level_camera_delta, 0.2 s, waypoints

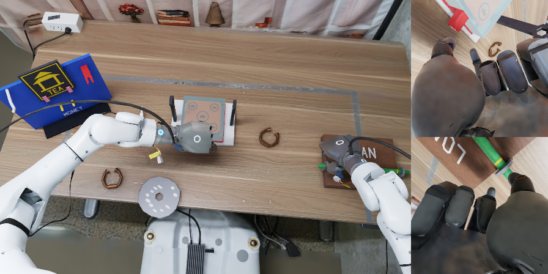R 382 949 318, 25 97 -2, -8 0 -100, 30, tips -61 -144 231, -58 -183 231, -28 -136 138, -7 -141 132, 7 -153 121. L -7 945 373, 12 89 44, 97 -21 15, 31, tips -65 147 221, -65 187 220, -32 148 126, -15 158 120, 5 161 111. Camera 1036, 0 92 39, 100 0 0

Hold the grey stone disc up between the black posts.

R500501500501500500502t501499500i500500500 L501509484469465468503t500501500i500499500
